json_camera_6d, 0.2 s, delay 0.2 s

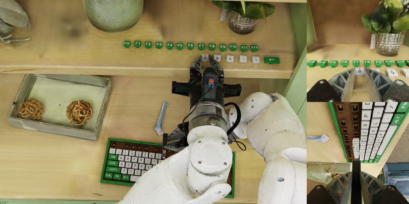R 35 106 1202, -73 28 62, -12 84 -52, 15. L 118 -93 1032, 4 -75 66, 100 5 -1, 15. Camera 1196, 2 -53 -85
{"right": {"position": [0.035, 0.106, 1.202], "rotation": [0.671, 0.458, 0.583, -0.125, 0.845, -0.520], "gripper": 0.015}, "left": {"position": [0.118, -0.093, 1.032], "rotation": [0.020, -0.663, -0.749, 0.999, 0.047, -0.014], "gripper": 0.015}}

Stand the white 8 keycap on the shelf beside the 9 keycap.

{"right": {"position": [0.035, 0.106, 1.202], "rotation": [0.671, 0.457, 0.583, -0.124, 0.845, -0.520], "gripper": 0.000}, "left": {"position": [0.118, -0.091, 1.041], "rotation": [0.022, -0.662, -0.749, 0.999, 0.046, -0.012], "gripper": 0.000}}
